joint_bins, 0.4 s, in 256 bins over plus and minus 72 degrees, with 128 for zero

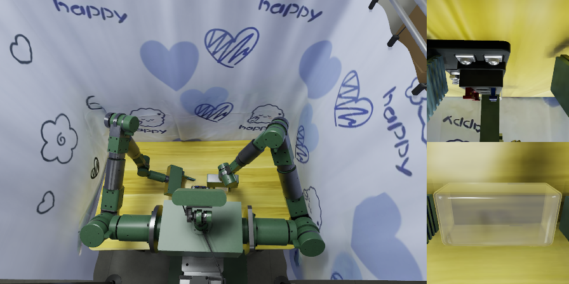R joints -127 -110 155 -124 -53 -33 -68, 269 -75 24, 1 0 -100, 0 -100 0, 79. L joints -34 98 -107 130 -114 45 11, 280 86 22, 0 -80 -60, 100 0 0, 66. Camera -158 -47 1252, 50 2 -86, 3 -100 -1

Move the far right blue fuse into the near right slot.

129 130 131 128 131 124 126 231 128 128 128 128 128 128 128 197
